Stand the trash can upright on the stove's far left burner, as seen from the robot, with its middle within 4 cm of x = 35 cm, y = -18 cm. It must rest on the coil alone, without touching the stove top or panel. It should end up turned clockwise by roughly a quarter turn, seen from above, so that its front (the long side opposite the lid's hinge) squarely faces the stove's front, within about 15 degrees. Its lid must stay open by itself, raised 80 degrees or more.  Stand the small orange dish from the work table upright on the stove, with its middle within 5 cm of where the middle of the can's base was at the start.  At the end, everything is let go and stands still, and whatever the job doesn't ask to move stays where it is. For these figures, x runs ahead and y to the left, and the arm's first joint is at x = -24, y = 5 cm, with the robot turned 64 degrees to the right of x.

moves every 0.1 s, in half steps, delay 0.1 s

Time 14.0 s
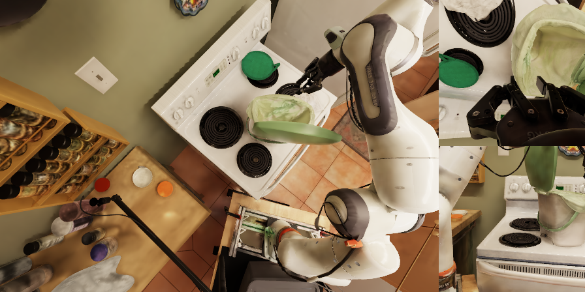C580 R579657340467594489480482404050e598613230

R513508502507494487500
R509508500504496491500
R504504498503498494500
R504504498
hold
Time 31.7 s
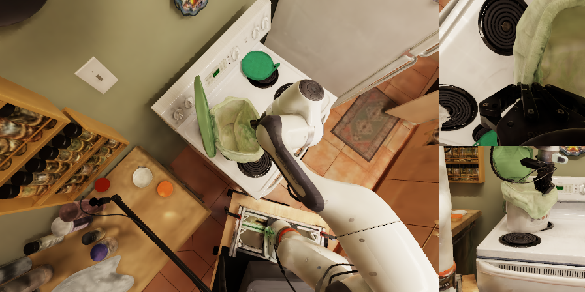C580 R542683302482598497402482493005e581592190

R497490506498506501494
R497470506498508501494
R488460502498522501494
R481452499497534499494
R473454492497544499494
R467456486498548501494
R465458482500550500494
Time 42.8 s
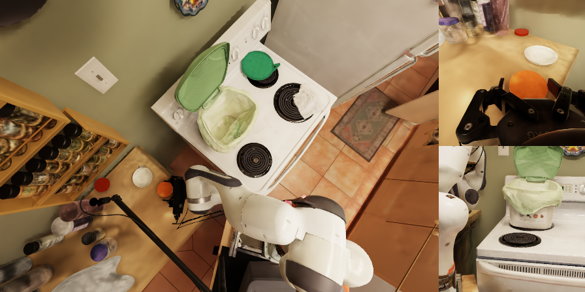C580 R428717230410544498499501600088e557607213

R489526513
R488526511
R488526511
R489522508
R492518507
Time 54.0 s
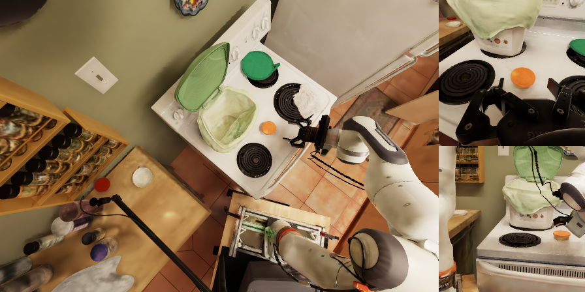C580 R580703309416546529533501594088e600596204

R500500504
hold
hold
hold
hold
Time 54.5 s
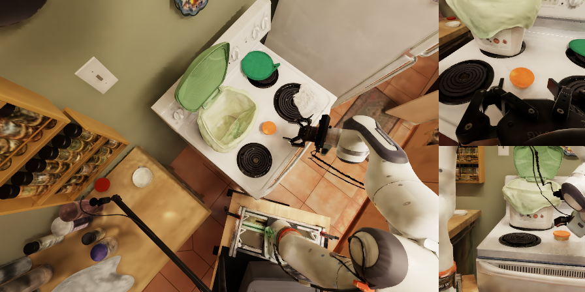C580 R580703309416546529533501594088e600597205

hold
hold
hold
hold
hold
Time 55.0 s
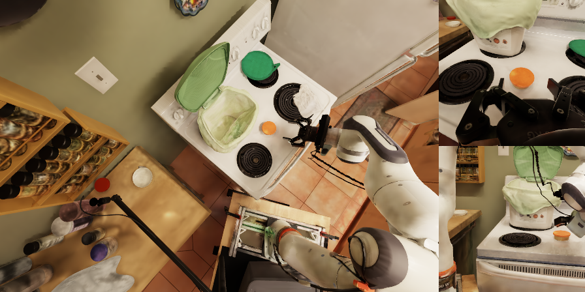C580 R580703309416546529533500594088e600597205

hold
hold
hold
hold
hold
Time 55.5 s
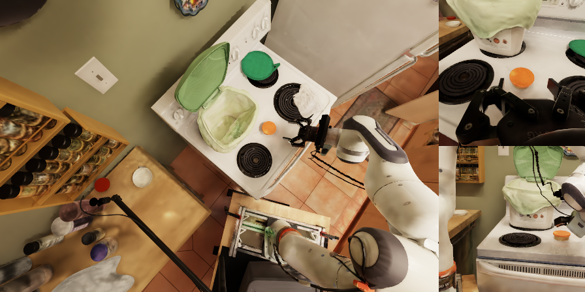C580 R580703309416545529533500594088e600597205

done
